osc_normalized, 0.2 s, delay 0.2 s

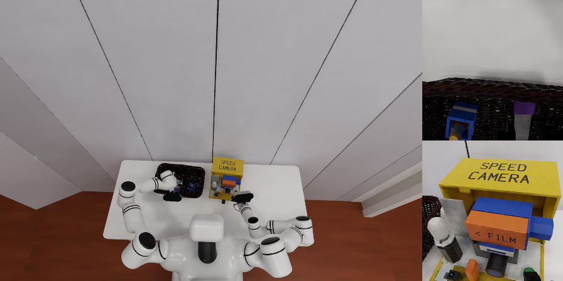R 359 -154 103, 70 17 -69, 18 -98 -5, 0. L 415 208 52, 26 0 -96, 2 100 1, 37. Camera -96 -8 1435, 52 1 -85, 4 -100 1

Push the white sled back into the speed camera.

[-0.070, 0.237, -0.053, -0.072, 0.209, -0.175, 1.00, 0.000, 0.000, 0.000, 0.000, 0.000, 0.000, -0.18]
